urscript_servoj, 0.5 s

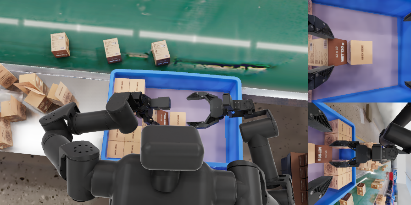R joints 8 -35 0 -126 -16 21 79, 311 -70 240, -6 94 -33, 100 7 0, 100. L joints -37 40 -64 -141 -12 85 -64, 299 37 130, 2 -41 -91, -100 -5 0, 67. Camera -33 31 1323, 32 2 -95, 11 -99 1
servoj([0.1415, -0.6085, -0.0012, -2.1932, -0.2846, 0.3670, 1.3780]) # right
rq_move(18) # right
servoj([-0.6509, 0.7005, -1.1119, -2.4696, -0.2103, 1.4890, -1.1153]) # left
rq_move(97) # left

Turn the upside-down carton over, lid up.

servoj([0.1496, -0.6082, -0.0035, -2.1971, -0.2840, 0.3665, 1.3776]) # right
rq_move(20) # right
servoj([-0.2568, 0.7962, -0.5964, -2.5444, -0.0985, 1.1592, -1.1631]) # left
rq_move(122) # left
